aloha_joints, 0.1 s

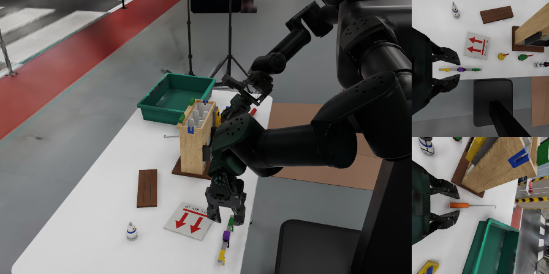R joints -45 -61 82 -111 -81 18 -33, 444 -189 24, 59 23 -77, 35 -94 -1, 39. L joints -54 96 -81 -122 14 18 -51, 287 375 97, 1 -26 -97, -100 -2 -1, 32. Camera 152 1109 837, 21 -82 -54, -97 -25 0
[-0.945, 1.674, -1.416, -2.128, 0.248, 0.322, -0.892, 0.34, -0.791, -1.061, 1.429, -1.937, -1.411, 0.317, -0.578, 0.43]

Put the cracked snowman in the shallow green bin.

[-0.957, 1.619, -1.413, -2.163, 0.303, 0.354, -0.881, 0.35, -0.768, -1.147, 1.441, -2.072, -1.378, 0.294, -0.638, 0.43]
